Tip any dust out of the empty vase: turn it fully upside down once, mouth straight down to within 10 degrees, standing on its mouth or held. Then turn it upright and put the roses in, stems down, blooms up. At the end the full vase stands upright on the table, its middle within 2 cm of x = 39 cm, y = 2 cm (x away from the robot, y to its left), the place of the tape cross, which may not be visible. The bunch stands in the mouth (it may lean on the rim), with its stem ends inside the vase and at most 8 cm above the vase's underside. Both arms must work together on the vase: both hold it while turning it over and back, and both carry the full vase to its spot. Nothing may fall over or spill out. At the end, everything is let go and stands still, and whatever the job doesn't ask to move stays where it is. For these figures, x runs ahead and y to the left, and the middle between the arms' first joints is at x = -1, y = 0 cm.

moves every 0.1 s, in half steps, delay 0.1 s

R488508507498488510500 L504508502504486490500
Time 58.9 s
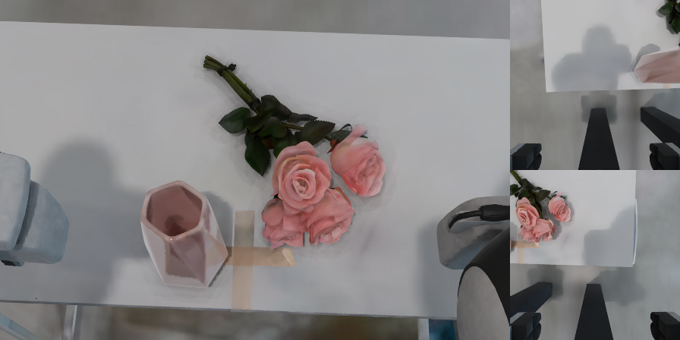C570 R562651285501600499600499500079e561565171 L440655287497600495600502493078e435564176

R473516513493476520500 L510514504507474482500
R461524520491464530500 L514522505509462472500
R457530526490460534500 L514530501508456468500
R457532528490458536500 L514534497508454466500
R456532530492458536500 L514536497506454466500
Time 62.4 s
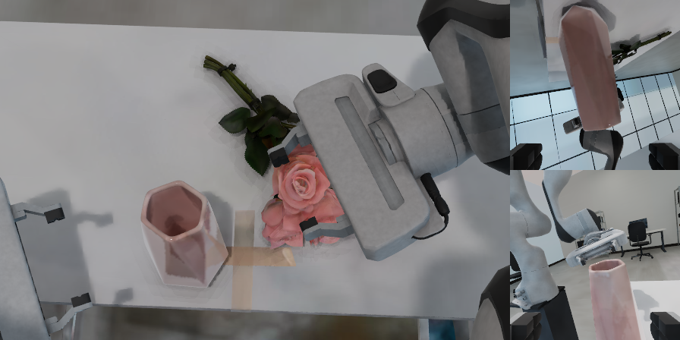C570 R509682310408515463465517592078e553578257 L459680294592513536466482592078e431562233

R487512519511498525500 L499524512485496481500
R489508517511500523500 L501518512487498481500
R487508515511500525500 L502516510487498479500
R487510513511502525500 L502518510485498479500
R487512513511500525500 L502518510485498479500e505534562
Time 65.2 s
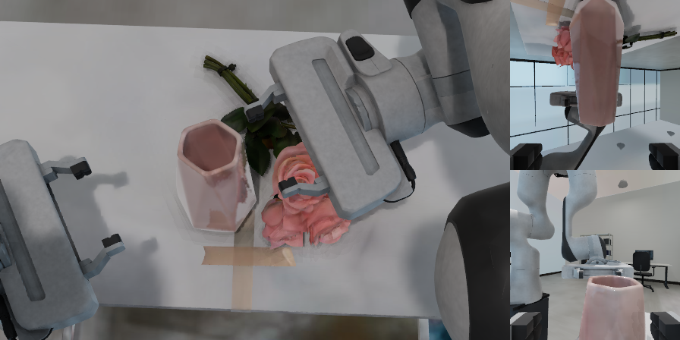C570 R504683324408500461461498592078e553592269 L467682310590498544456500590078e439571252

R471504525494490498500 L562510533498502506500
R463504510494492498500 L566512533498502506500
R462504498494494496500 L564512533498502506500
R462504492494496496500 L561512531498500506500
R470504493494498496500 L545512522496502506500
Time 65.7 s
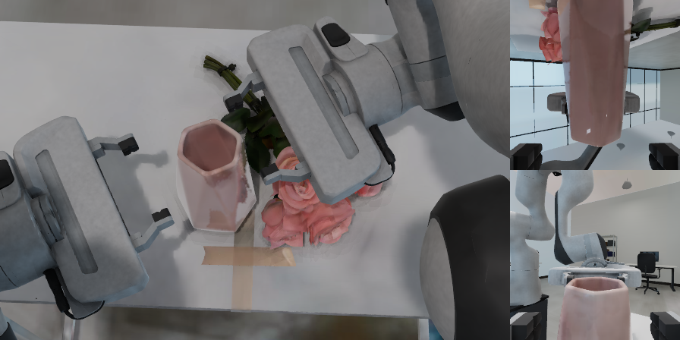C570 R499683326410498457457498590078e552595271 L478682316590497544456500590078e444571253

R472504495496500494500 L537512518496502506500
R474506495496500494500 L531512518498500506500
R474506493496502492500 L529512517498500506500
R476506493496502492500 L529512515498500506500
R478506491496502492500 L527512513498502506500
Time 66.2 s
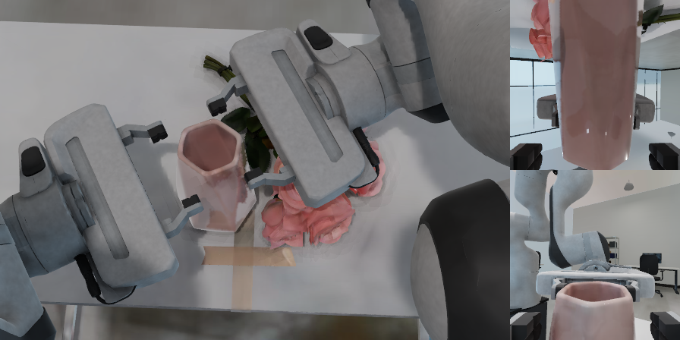C570 R494683324410497456456497590078e551595271 L485682319590497544456500590078e447572253

R480506491496502492500 L523512511498502508500
R482506491496502492500 L521512511498500508500
R482504491496502492500 L521512511498500506500
R484504491496502492500 L521510511498500506500
R486504491496502492500 L516510507498500506500
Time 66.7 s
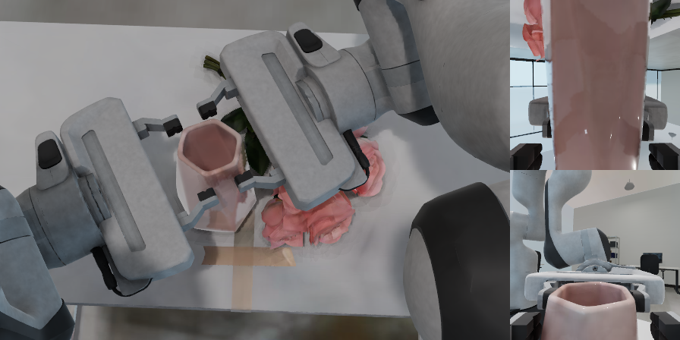C570 R492684324411497455455498589078e550595271 L489682321590497544456500590078e448572253

R490504494496504492500 L510512506498500506500
R492502494496504492500 L506510504498500506500
R492502494496504492500 L504510502498500506500
R494500494496502494500 L504510502498500506500
R496496494 L504510502498500506500
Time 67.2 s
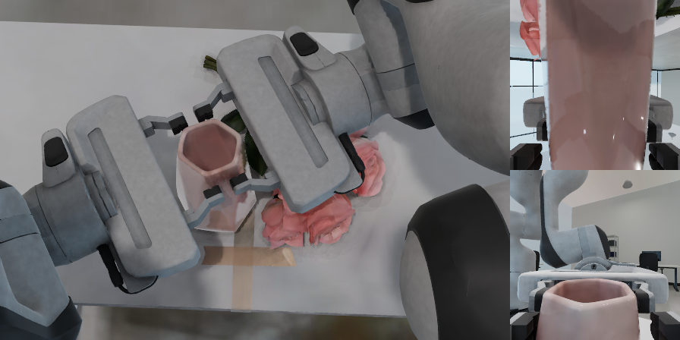C570 R491685323410499456456500590078e549595271 L489682322590498544456500590078e449573253

R498492496 L504508502
R502492498 L502506502
R502494500
hold
hold
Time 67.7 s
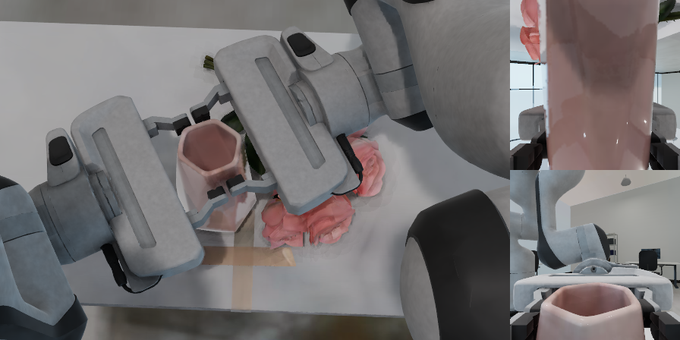C570 R490683323410500457457501590078e549593270 L490683322590500543457500590078e450573253

R502504500
R502504500
hold
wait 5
R500502502502500500494 L500498498500502500494
R500502502502500500494 L500498498500502500494
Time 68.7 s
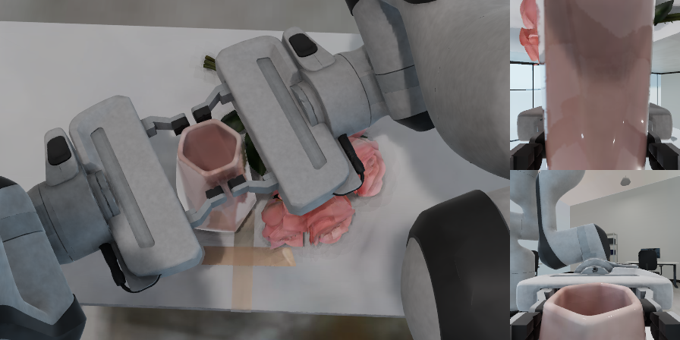C570 R491684323410500457457501590077e549593269 L490684322590500544456500590077e450573253

R500502502502500500489 L500498498500502500489
R498502502502500500489 L502498498500502500489
R498502502502500500494 L502498498500502500494
R498502502502500500489 L500498498500502500489
R498502502502500500494 L500498498500502500494
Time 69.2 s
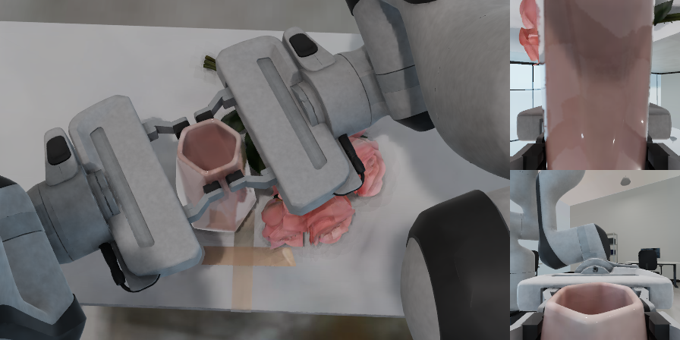C570 R491684323410500457457501590066e549593269 L490684322590501544456500590067e450573253

R498502502502500500494 L500498498500502500494
R498482502500500500494 L500478498500502500494
R498460502500500500504 L500456498500502500504
R500424502498500500500 L502420498498502498500
R500390500494498498500 L502386496494500496500
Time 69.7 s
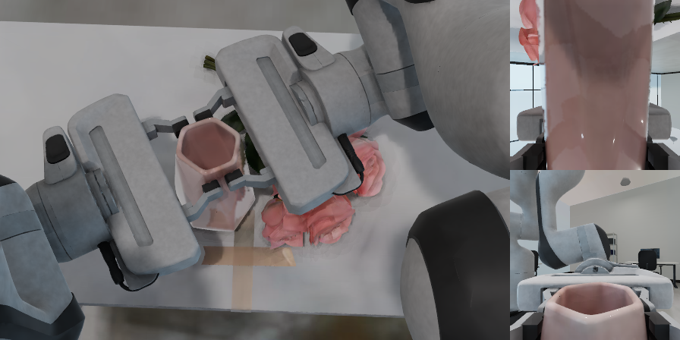C570 R491682323410500457457501590066e549591268 L489682323590501543457500590067e448571250

R502378496482498491500 L504374492482500491500
R502378490473498489500 L505374484473500485500
R503410482437498471500 L505408478439500469500
R503444478406500457500 L505440474408500453500
R503472478383500446500 L505468474385500442500
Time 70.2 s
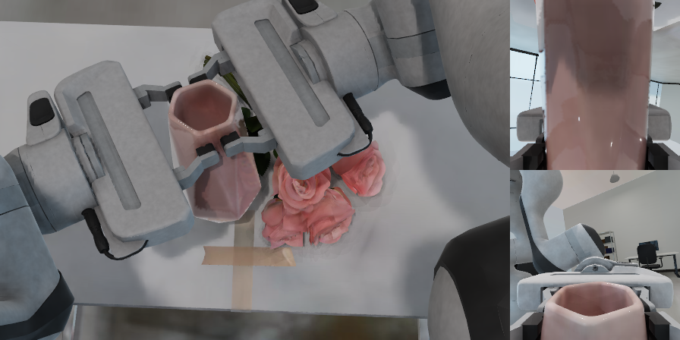C570 R490666325410501457459528587066e550585263 L489666325590501543458528587067e443564239

R503486480373500442500 L505482478375498438500
R503490484369500439500 L503486482371498436500
R503488486367500439500 L503484486369498435500
R501488488367500437500 L503484488367496435500
R500488490367500437500 L500484490367496435500
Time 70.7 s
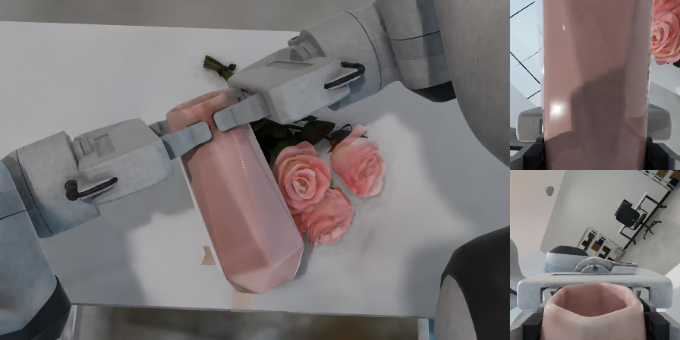C570 R491665324410500457484593534066e551583262 L490665323591501542483592535067e442563237

R498488490365500435500 L500486492365496433500
R498488490365500435500 L498486492365496433500
R498488490365500435500 L498488492365496433500
R498488490365498435500 L498488492365496433500
R498488490365498435500 L498488492365496433500
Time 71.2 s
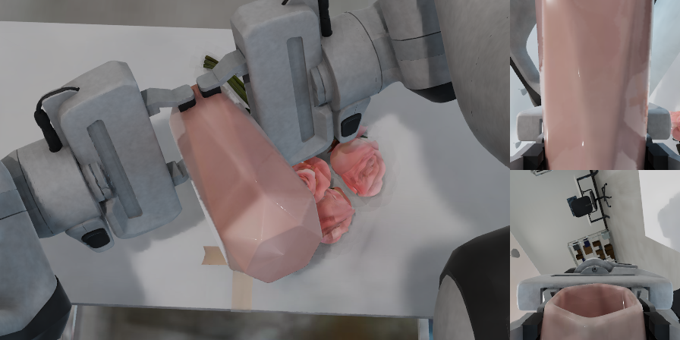C570 R491665324409500458522586453066e550583262 L490665323591500542521586453067e442563237

R498488490363498435500 L498490492365496435500
R498488490363498435500 L498490492363496435500
R498486490365498437500 L498490492365496435500
R498486490404498455500 L498490490404496453500
R498484490441498475500 L500490490443496471500
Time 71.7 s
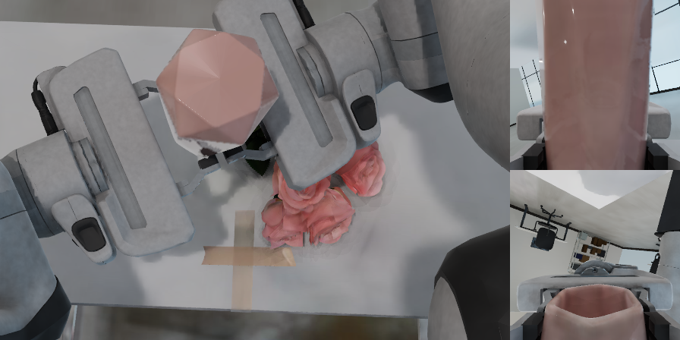C570 R491666324410501457543513411066e550583262 L490665323591500542542514410067e442563237

R498484490473500489500 L500490490473496485500
R498484492484500495500 L500488492486496491500
R498484492492500500500 L500488492492496496500
R498484492494500500500 L500488492494496496500
R498484492 L500488492
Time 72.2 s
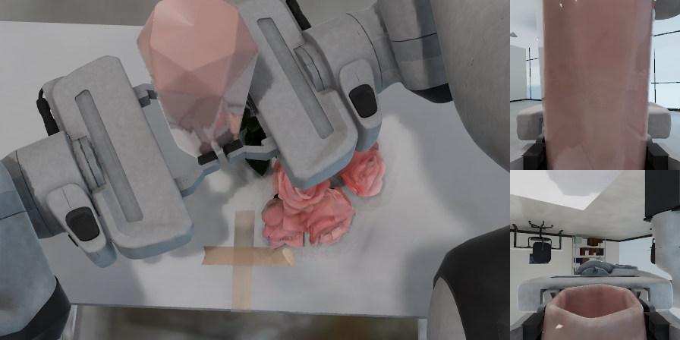C570 R491666323410501457543500410066e550583261 L490665323591501542542501409067e441563236

R498484494 L500490494
R498486496 L500492496
R500490498 L500494498
R500494500
hold
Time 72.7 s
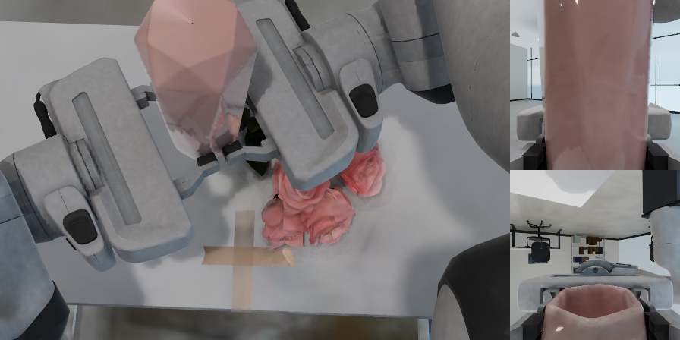C570 R491664322410500456544499410066e550582261 L490663321590500543543500410067e440562234

L500506502
R500502504 L500506504
R500502504 L500506504
R500500504 L500506504
R500500504 L500506504
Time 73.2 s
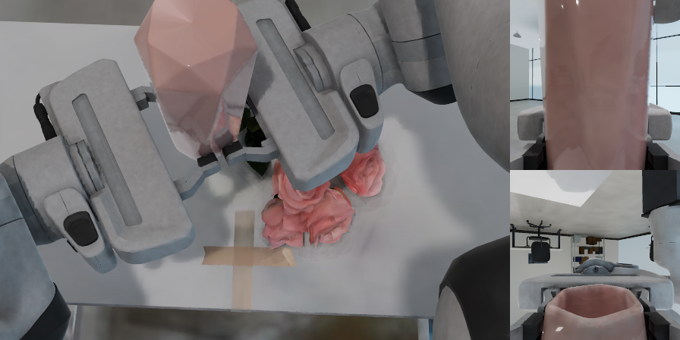C570 R491664322410501456544499410066e550582260 L490663321590499544544499410066e440562234

R500500504 L500506504
R500500504 L500506504
L500506504
L500506504
R498500504539500520500 L500506502539502520500
R500500504578500538500 L500504502578502538500
R500500502608500553500 L500504502610502553500
R500500502621500560500 L502504502623502560500
R500498500627498562500 L502504502629502562500
R502498500629498562500 L502502500631502563500
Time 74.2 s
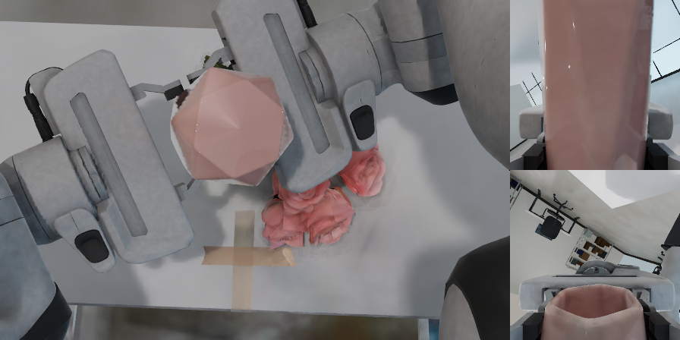C570 R490664323410501457536555425066e551582261 L490664322590500544537555425066e440562234

R502498498631498563500 L504500500631504563500
R504498496631496563500 L506500498631504563500
R504498494631496563500 L506500496631506565500
R504500492633496563500 L506500496631506565500
R504502492633496561500 L504502494631506565500
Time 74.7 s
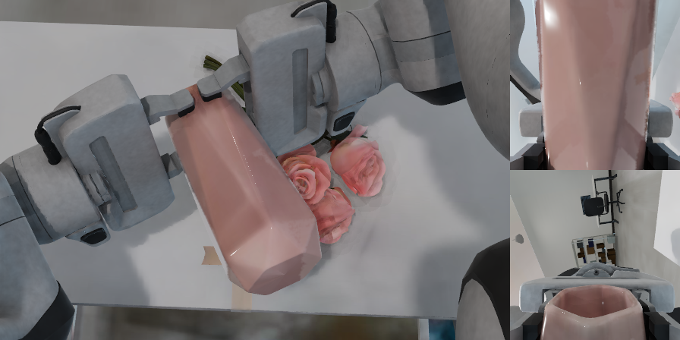C570 R490663324409499459497600503066e553582261 L489663323589500546498600504066e441562234

R502504490633496559500 L504504492631506567500
R502508490633496559500 L504506492631506567500
R504510490635496557500 L504506492631506567500
R504510490635496557500 L504508492631506567500
R502510492635496555500 L504508492631506567500
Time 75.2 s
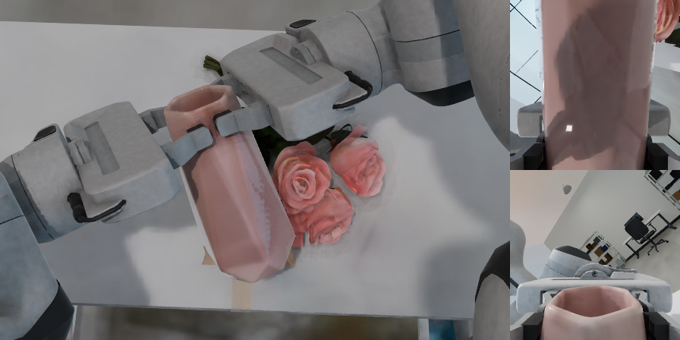C570 R490663324409497459466563570066e555582261 L489663323589500546465563569066e441562234

R481522475600504537500 L481518475596514549500
R458532460565512521500 L458528460563522531500
R452534454536514510500 L452528454535526516500
R443534445522520505500 L443530443524530507500
R439536439518522503500 L439532437520532503500
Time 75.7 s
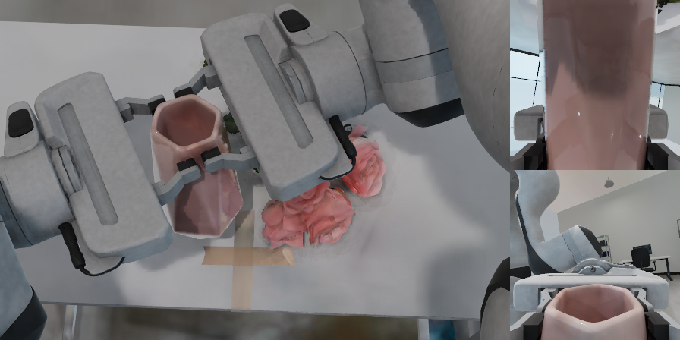C570 R485666320407499463463513592065e554581260 L484666320591502540460514590066e440563236

R447530443514520501500 L447526441516530501500
R445534441514520501500 L445530439516530501500
R447534443514520501500 L447530441516530499500
R451534448512520501500 L449530445516530499500
R460536458510516500500 L458532456514526499500e485528555
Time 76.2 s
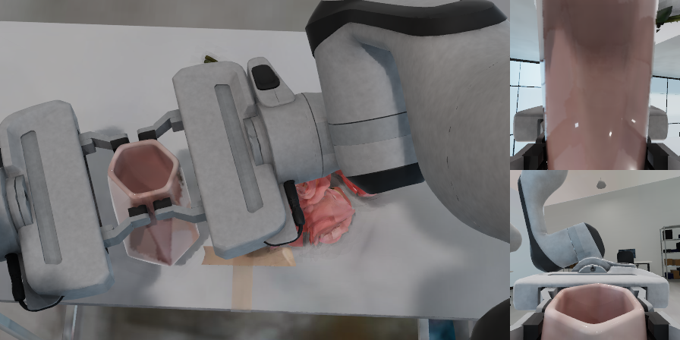C570 R473674310403499478478505597065e551578256 L472674310596503526473505596066e438566243

R471536471508510500500 L470532466510522496500e489528554
R479532479506506500500 L479530477510518496500
R485528485506504502500 L485526481508514496500
R487524487504502504500 L487522485508514496500
R489524489 L487520487506512496500
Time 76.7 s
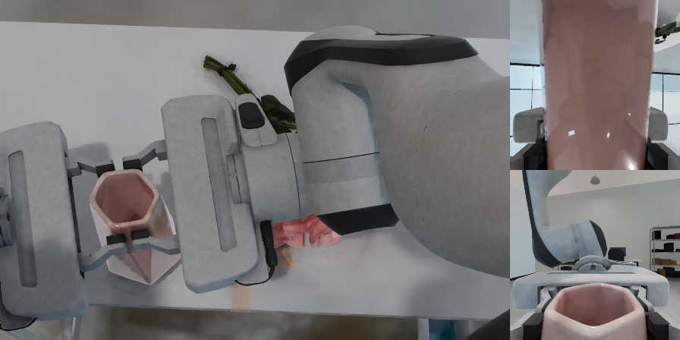C570 R470679307401502484484502599065e549577255 L469679306598502521479502598066e437569250

R488522491 L489520489506510496500
R488522493 L489520489506508496500
R488522493502498506500 L488518491506508496500
R488520495502496506500 L488516491504508496500
R488514497502496506500 L488510493504508496500
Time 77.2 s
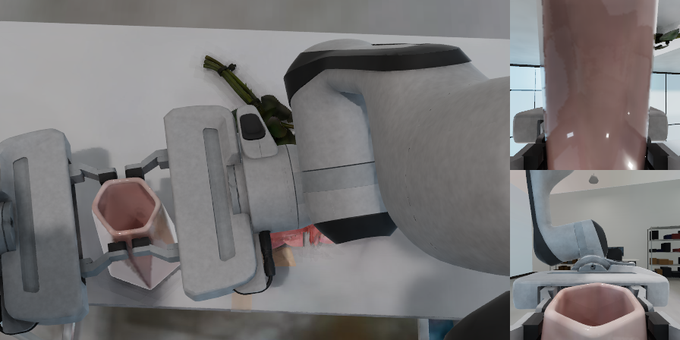C570 R470683306401502486486501599065e548579257 L469683306598502519481502598066e438572253

R488510497502496504500 L488506493504506496500
R488510497502496504500 L488506493504506496500
R488510497502496504500 L488506493504506498500
R488510497502496504500 L488506493504506498500
R488510497502496504500 L488506493504506498500
R490510498502496504500 L490506494504506498500
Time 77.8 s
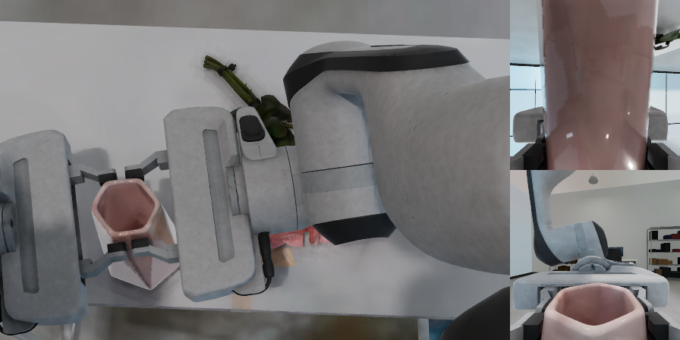C570 R469683306401502486486501599065e548579257 L468683306598501519481502598066e438572255

R492508498500496504500 L494504494504506498500
R498508496 L498504494504506500500
R502508496 L502504492502506502500
R504508496 L506502492502506502500
R506508496 L506502492502506502500
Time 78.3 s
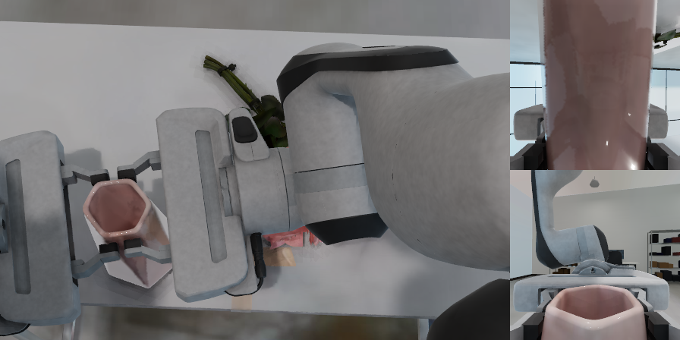C570 R468683306401499485485500599065e547580258 L467683306598499519481501598066e437573256

R506508496 L506502492502506502500
R506508496 L506502492
R506508496 L506502492
R506508496 L506502494
R504508496 L506502494
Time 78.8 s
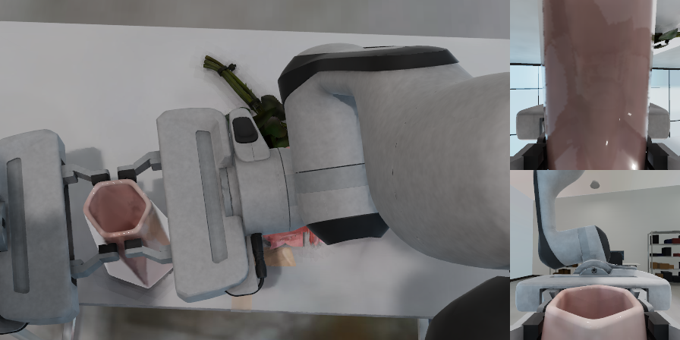C570 R468683306401499485485500599065e547581258 L467683306599500517483500599066e437574256

R504508498 L506502494
R504508498 L506502494
R504508498 L506502494
R504508498498498498514 L506502494
R504508498498498498513 L506502496
R504506500498500498510 L504504498
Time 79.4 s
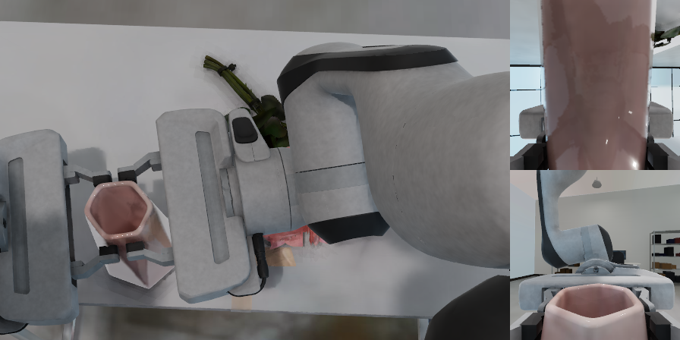C570 R469684305402500482482500598078e547581259 L468683305599500514486498599066e437574256

R502496508 L498504502494494500500
R500486510 L494504504494492500500
R500484508 L494504504494492500500
R530484509 L494504504494492500500
R560488511 L494504504494492500500
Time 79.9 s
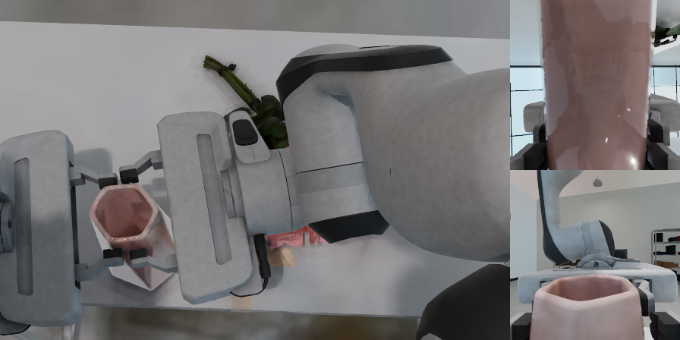C570 R469685306402500483483500598078e548582259 L468683304599500513487498599066e437574256

R573488514493504484500 L494504504494492500500
R579486514485504471500 L494504502494492500500
R573482516480506459500 L494504502496494500500
R562480511478504451500 L494504500496494502500
R551480513476506449500 L494504500496496502500
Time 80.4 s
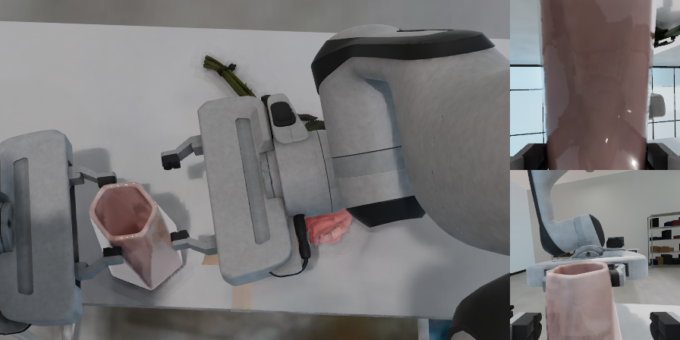C570 R480686311402512484485509599078e550579257 L468683305599500514486498599066e437574256

R549482514477508447500 L494504500496496502500
R547488520479510447500 L496504500
R547494522479512447500 L496504500
R545498528478514449494 L496504500
R542502536478516449494 L496504500
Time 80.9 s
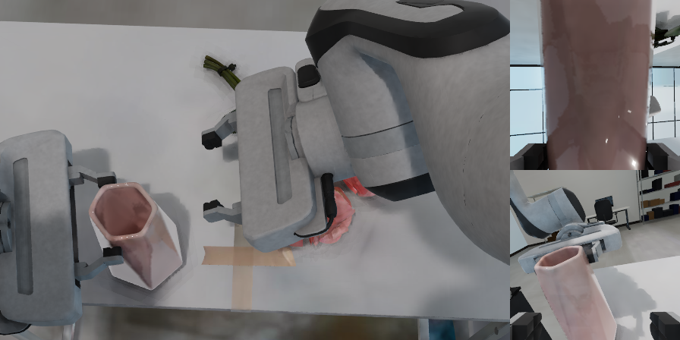C570 R491686318412544486498527596072e551573249 L468683305599500514486499599066e437574256

R538504542480516449489 L496504500
R536506546480518451489 L496504500
R534508548482520451489 L496504500
R532510550484522451494 L496504500
R530514552486524451491 L496504500
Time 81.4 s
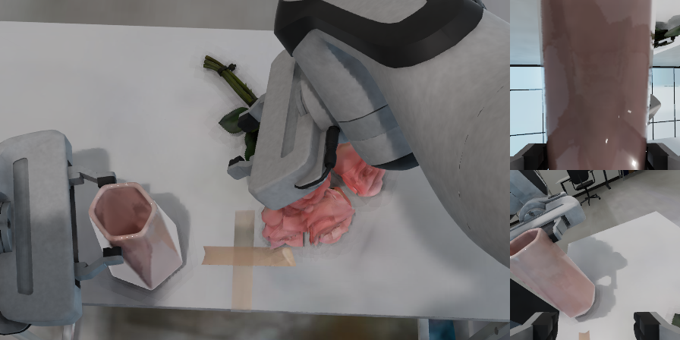C570 R499687328429569489519535592050e549572247 L468683305599500514486499599066e437574256

R528516551486524451495 L496504500
R524522551486526451506 L496504500
R522528551488526451500 L496504500
R520534551490528451500 L496504500
R518536549492528452500 L496504500
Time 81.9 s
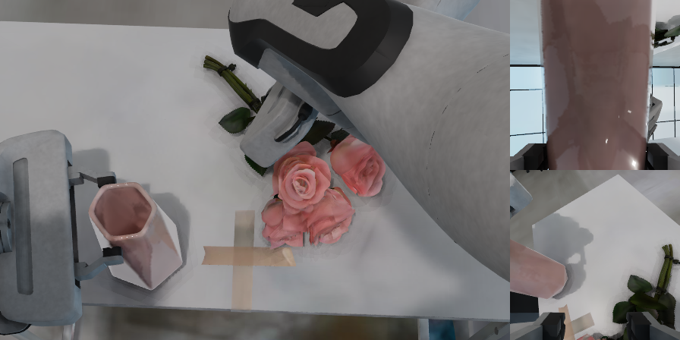C570 R505689337452587493543531585044e545573248 L468683305599500514486499599066e437574256

R516538545494530452500 L496504500
R512536539496530456500 L496504500
R507530528498522466500 L496504500
R505528522497520470500 L496504500
R507526518499520472500 L496504500
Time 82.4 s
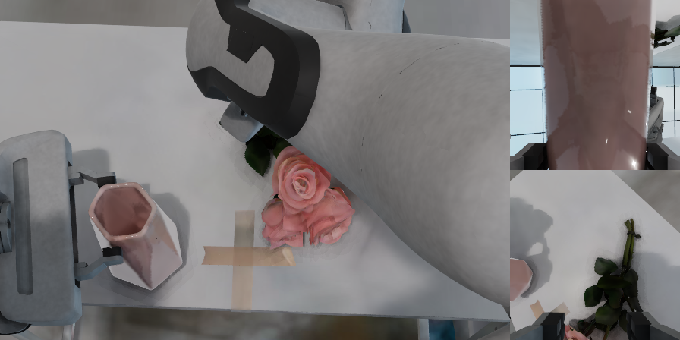C570 R508694343475597496562519576044e539576250 L468683305599500514486499599066e437574256

R507526518501520472500 L496504500
R503522512501516478500 L496504500
R502524510501516476500 L496504500
R502524508501518474500 L496504500
R504526508503520470500 L496504500
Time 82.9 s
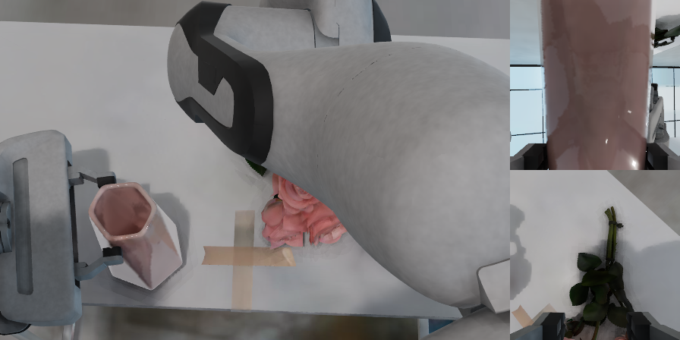C570 R509696346488599498571510569044e535579251 L468683305599500514486499599066e437574256

R500522506503516476500 L496504500
R498518504503510484500 L496504500
R500514504502504492500 L496504500
R504510502 L496504500
R506508502 L496504500
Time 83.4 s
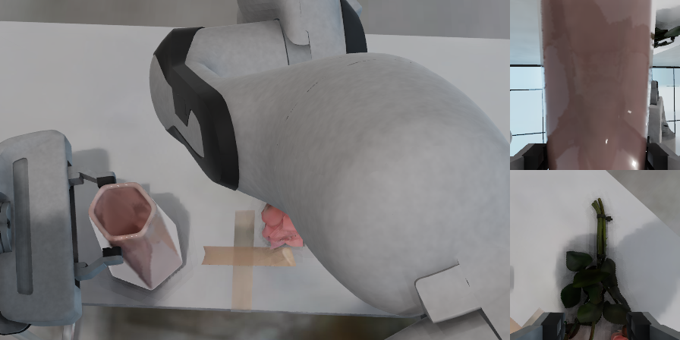C570 R509698346499600500576501565044e530581251 L468683305599500514486499599066e437574256

R504506500 L496504500
R500506500 L496504500
R498506498 L496504500
R496504498 L496504500
L496504500
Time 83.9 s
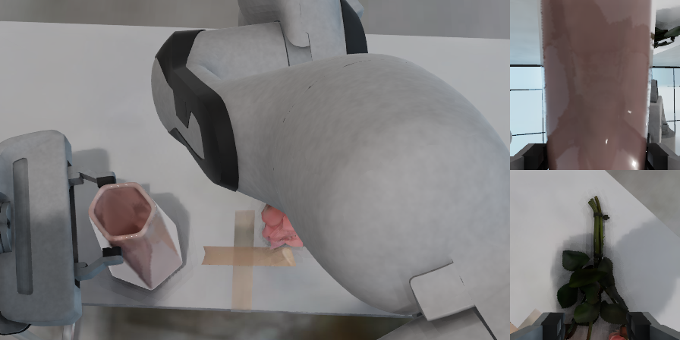C570 R509699346500600500577500564044e530581251 L468683305599500514486499599066e437574256

L496504500
L496504500
L496504500
L496504500
L496504500
L496504500
R502528502 L496504500
R504558504 L496504500
R504566504 L496504500
R502584502 L496504500
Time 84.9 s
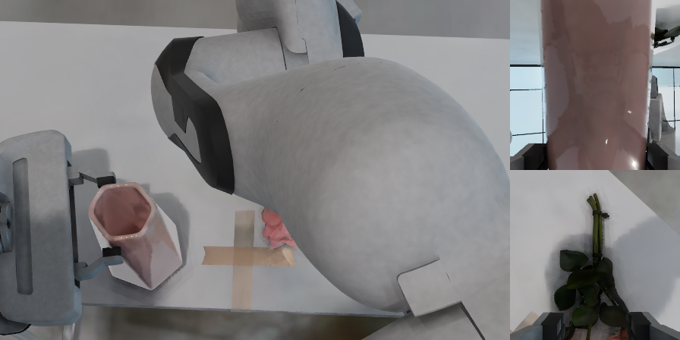C570 R510703346502600501577498564044e528583253 L468683305599500514486499599066e437574256

R498586504 L496504500
R496580506 L496504500
R496556508498498506500 L496504500
R496546510498498506500 L496504500
R496538510498498508500 L496504500
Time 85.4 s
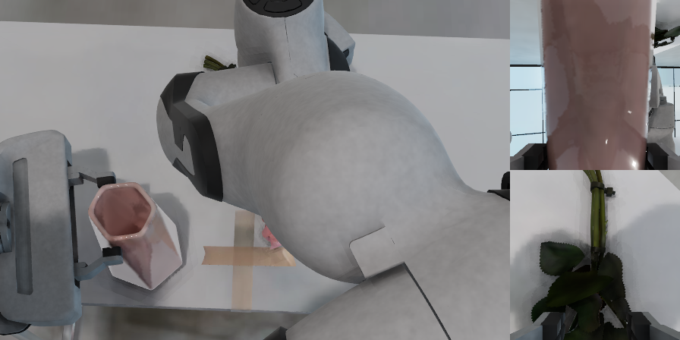C570 R510717346503600501577497564044e526590258 L468683305599500514486499599066e437574256

R496536508500498508500 L496504500
R496534506500498508500 L496504500
R496530506500498508500 L496504500
R496528506498496508500 L496504500
R496526506498496508500 L496504500
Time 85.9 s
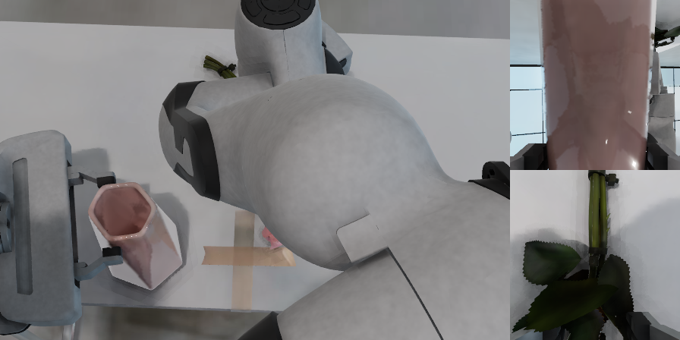C570 R510722346503600501577497564044e525593260 L468683305599500514486499599066e437574256

R496524506498498508500 L496504500
R496524506500498506500 L496504500
R496518504500498506500 L496504500
R496512504500498506500 L496502500
R496508504500498508500 L496504500
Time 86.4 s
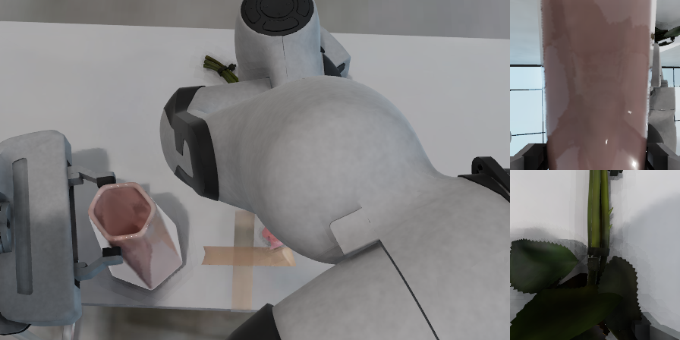C570 R510725347503600501577497564044e525595261 L468683305599500514486499599066e437574256

R496506504498498508500 L496504500
R496504502498498508500 L496502500
R496504502498498508500 L496502500
R498504502498498506500 L496502500
L496502500
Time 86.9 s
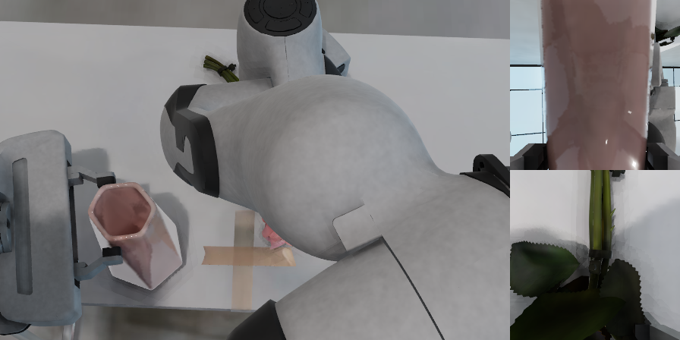C570 R510725347501600500577499564044e525596262 L468683305599500514486499599066e437574256

L496502500
L496502500
L496502500
L496502500
L496502500
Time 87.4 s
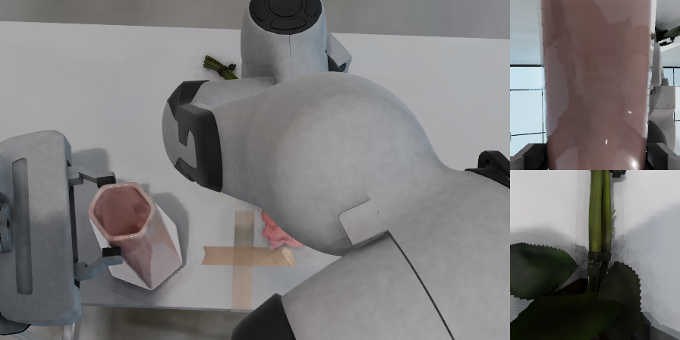C570 R510725347500600500576500565044e526596263 L468683305599500514486499599066e437574256

L496502500
L496502500
R502500498500500500491 L496502500
R502500498500500500491 L496502500
R502500498500500500483 L496502500
R502500498500500500483 L496502500
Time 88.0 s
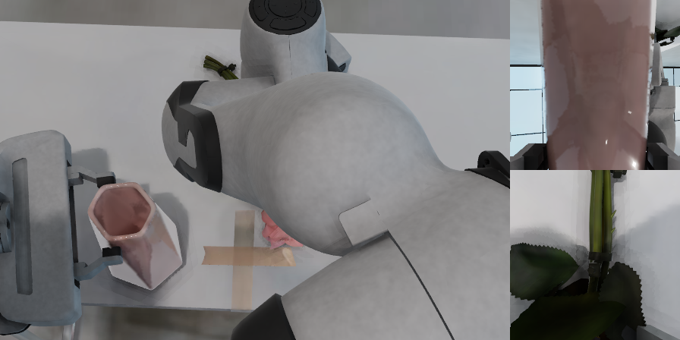C570 R510725347500600500576500565029e526596263 L468683305599500514486499599066e437574256

R502500498500500500491 L496502500
R502500498500500500490 L496502500
R502500498500500500489 L496502500
R502500498500500500490 L496502500
R502500498500500500494 L498502500
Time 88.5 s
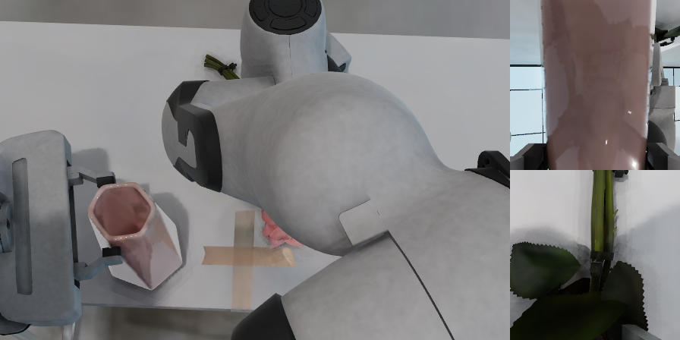C570 R510725347500600500576500564013e526596263 L468683305599500514486499599066e437574256

R502500498500500500494 L498502500
R500468498496504502494 L498502500
R498436496490508502490 L498502500
R494404492480518507490 L498502500
R490380492471528511490 L498502500
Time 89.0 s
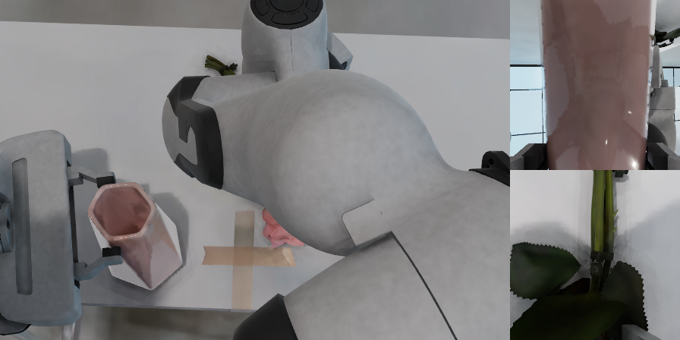C570 R510723346499600497577503564013e527595262 L468683305599500514486499599066e437574256

R485368487467536512490 L498502500
R485370483465540512490 L498502500
R481378479463542512490 L498502500
R479386477463542512490 L498502500
R475394473461540510490 L498502500
